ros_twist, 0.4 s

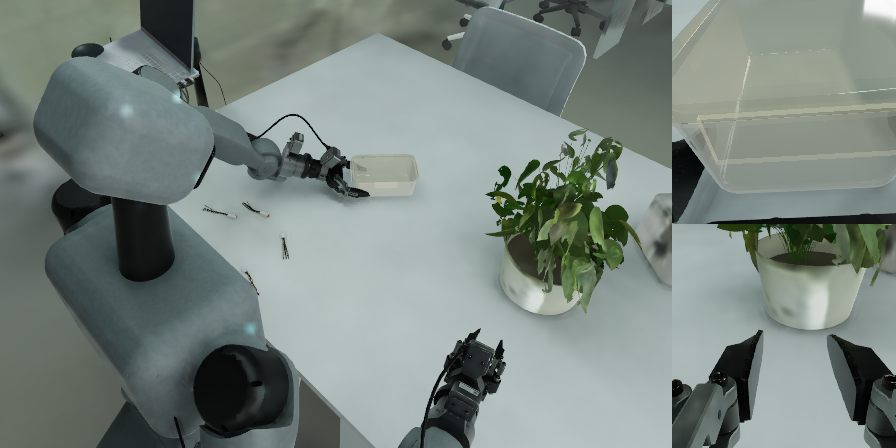R 418 -330 159, 93 25 -29, 26 -97 -1, 41. L 684 218 19, 70 -62 -36, -66 -75 0, 96. Camera -144 -518 999, 48 50 -72, 72 -69 0

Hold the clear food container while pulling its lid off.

right_twist: {linear: {x: 0.000, y: 0.000, z: 0.000}, angular: {x: 0.00, y: 0.00, z: 0.00}}
right_gripper: {position: 0.040}
left_twist: {linear: {x: 0.001, y: 0.002, z: -0.018}, angular: {x: 0.00, y: 0.00, z: 0.00}}
left_gripper: {position: 0.055}
